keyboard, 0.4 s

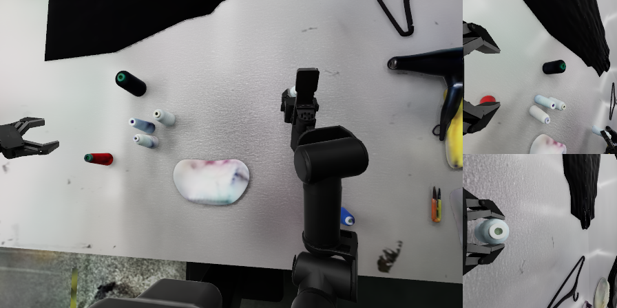R 87 682 225, 3 72 69, 100 0 -4, 44. L -665 599 115, 47 80 37, 62 0 -78, 83. Camera 792, -16 98 7, 99 16 0

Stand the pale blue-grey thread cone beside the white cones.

R> a86 r2 s20 q14 x44
